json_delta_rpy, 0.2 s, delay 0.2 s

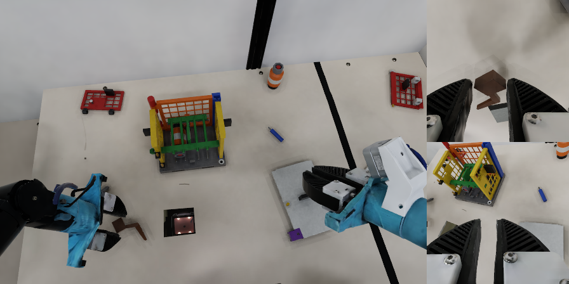R 251 -211 206, 63 49 -60, 36 -87 -33, 15. L 245 167 47, 0 -30 -95, 96 -25 8, 33. Camera 119 -21 686, 41 -5 -91, -13 -99 0

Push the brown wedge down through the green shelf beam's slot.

{"right": {"grip": 0.18}, "left": {"position": {"x": 23.0, "y": -3.2, "z": 12.4}, "rotation": {"roll": 0.7, "pitch": -8.0, "yaw": -1.4}, "grip": 0.00}}
